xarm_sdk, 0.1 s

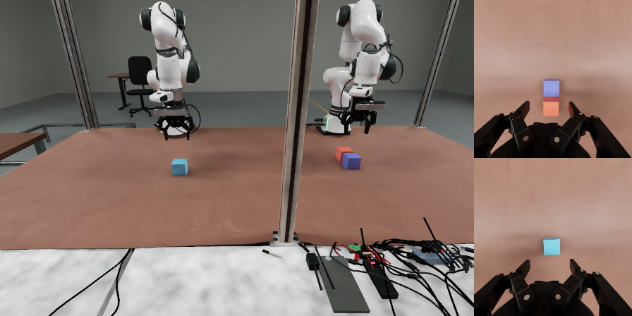R 529 -392 159, 0 0 -100, 1 -100 0, 89. L 482 413 165, 0 0 -100, 1 -100 0, 88. Camera 1584 -143 537, -91 1 -40, 1 100 0
right.set_servo_cartesian([528.7, -391.8, 159.1, 179.8, 0.1, 0.8])
right.set_gripper_position(850)
left.set_servo_cartesian([482.0, 412.9, 164.6, -179.7, 0.2, 0.8])
left.set_gripper_position(843)

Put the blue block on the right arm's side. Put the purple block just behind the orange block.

right.set_gripper_position(845)
left.set_servo_cartesian([484.5, 412.2, 162.5, -179.8, 0.3, 0.8])
left.set_gripper_position(850)
